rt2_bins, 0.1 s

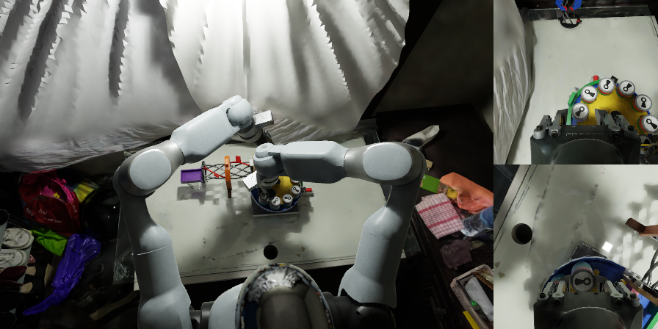R 421 -47 166, 0 2 -100, 87 49 1, 40. L 553 -101 263, 0 -48 -88, -100 1 0, 45. Camera 14 46 1230, 46 -3 -89, -8 -100 0

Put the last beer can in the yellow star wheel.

0 128 127 128 128 128 128 117 127 140 134 136 127 124 143
